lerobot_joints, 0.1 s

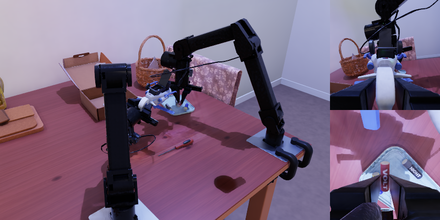R joints 21 118 93 -64 1 79, 369 -161 51, 3 0 -100, 84 53 3, 13. L joints -27 116 28 93 40 -171, 313 32 131, 40 -91 6, -88 -41 -23, 24. Camera -486 516 633, 71 -50 -50, -57 -82 0
{"right_j1.pos": 20.9, "right_j2.pos": 118.0, "right_j3.pos": 93.4, "right_j4.pos": -64.1, "right_j5.pos": 0.5, "right_j6.pos": 79.2, "right_grip.pos": 15, "left_j1.pos": -26.7, "left_j2.pos": 116.0, "left_j3.pos": 27.8, "left_j4.pos": 92.9, "left_j5.pos": 40.3, "left_j6.pos": -170.5, "left_grip.pos": 27}

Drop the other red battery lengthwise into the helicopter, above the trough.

{"right_j1.pos": 24.8, "right_j2.pos": 105.6, "right_j3.pos": 87.0, "right_j4.pos": -66.9, "right_j5.pos": 2.8, "right_j6.pos": 85.1, "right_grip.pos": 0, "left_j1.pos": -26.7, "left_j2.pos": 116.0, "left_j3.pos": 27.8, "left_j4.pos": 92.9, "left_j5.pos": 40.3, "left_j6.pos": -170.5, "left_grip.pos": 0}
